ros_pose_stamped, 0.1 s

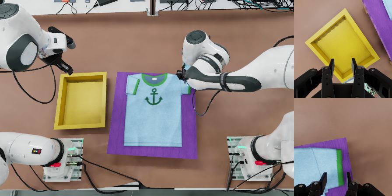R 346 -188 165, -2 -14 -99, -25 -96 14, 43. L 340 404 337, 3 -1 -100, -58 -81 -1, 40. Camera -42 23 1043, 32 2 -95, -1 -100 -3
right_pose: {position: {x: 0.3462, y: -0.1883, z: 0.1650}, orientation: {x: 0.990, y: -0.124, z: -0.002, w: 0.070}}
right_gripper: {position: 0.0426}
left_pose: {position: {x: 0.3396, y: 0.4039, z: 0.3372}, orientation: {x: 0.952, y: -0.306, z: 0.014, w: 0.001}}
left_gripper: {position: 0.0403}

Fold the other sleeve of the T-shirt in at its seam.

right_pose: {position: {x: 0.3437, y: -0.1904, z: 0.1644}, orientation: {x: 0.990, y: -0.123, z: -0.003, w: 0.070}}
right_gripper: {position: 0.0420}
left_pose: {position: {x: 0.3348, y: 0.4057, z: 0.3399}, orientation: {x: 0.951, y: -0.310, z: -0.001, w: 0.000}}
left_gripper: {position: 0.0399}
